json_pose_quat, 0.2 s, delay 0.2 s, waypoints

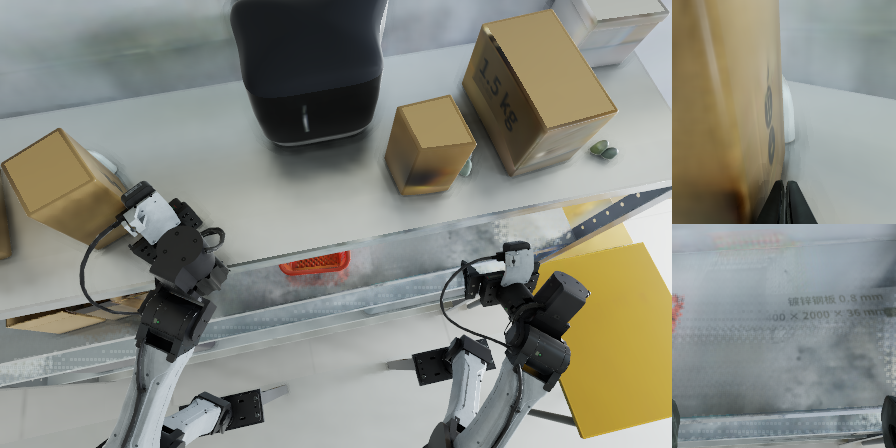R 188 -356 222, 82 -1 -57, -3 -100 -3, 98. L 358 262 443, 82 57 -3, 57 -82 -2, 3. Camera 50 1 983, 35 -7 -93, -20 -98 0
{"right": {"position": [0.188, -0.356, 0.222], "rotation": [0.005, -0.885, 0.021, -0.465], "gripper": 0.098}, "left": {"position": [0.358, 0.262, 0.443], "rotation": [0.214, -0.689, -0.206, -0.661], "gripper": 0.003}}

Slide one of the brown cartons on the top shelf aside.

{"left": {"position": [0.322, 0.285, 0.450], "rotation": [0.231, -0.681, -0.224, -0.658]}}
